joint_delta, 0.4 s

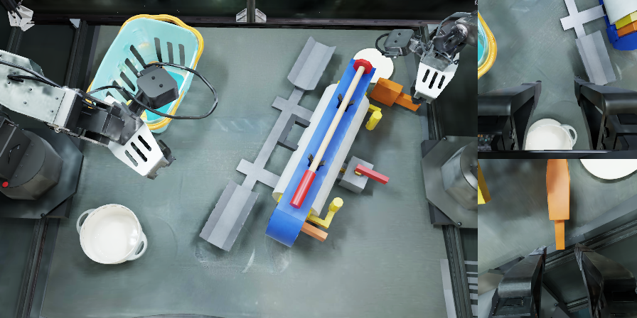R joints -58 -20 51 -1 57 -31, 184 -365 75, 0 0 -100, 88 -47 0, 32. L joints -13 -20 31 16 61 -63, -21 156 206, 12 -37 -92, -73 -66 17, 35. Camera -280 9 855, 36 2 -93, 2 -100 -1

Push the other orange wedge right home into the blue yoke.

R498524519499454502494 L500500500500500500501
